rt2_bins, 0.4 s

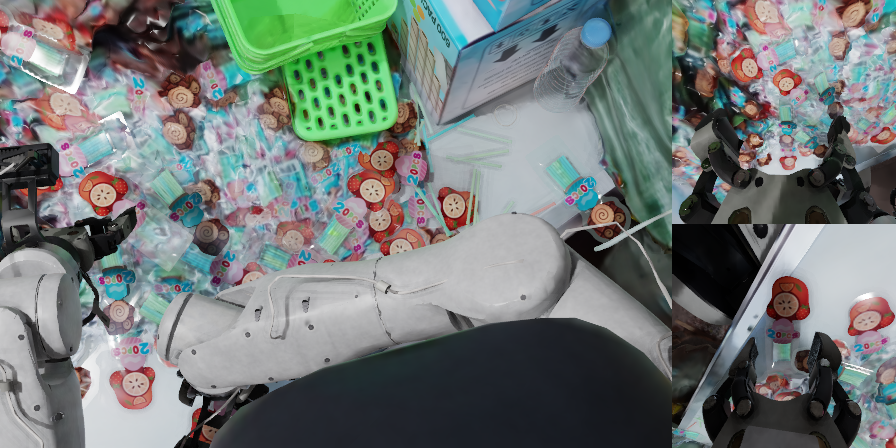R 216 146 34, -22 15 -96, 55 83 0, 72. L 454 246 166, 55 -9 -83, -15 -99 0, 120. Camera 181 8 1123, 19 -5 -98, -27 -96 0

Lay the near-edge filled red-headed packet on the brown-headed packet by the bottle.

0 129 128 128 128 128 128 103 128 128 128 128 128 128 0
